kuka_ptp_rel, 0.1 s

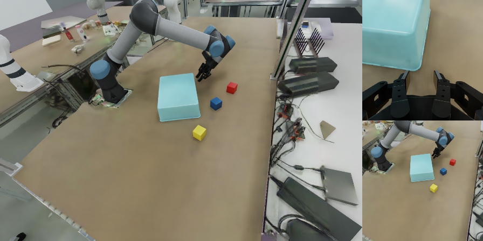R joints -158 -39 63 -71 -99 170, 519 313 47, -56 -39 -73, -57 82 1, 40. Camera 839 -547 667, -34 56 -76, 91 40 -11

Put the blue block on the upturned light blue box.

PTP_REL {A1 -0.15, A2 -0.33, A3 0.30, A4 -0.45, A5 -0.14, A6 -0.37}
GRIP(40.1)
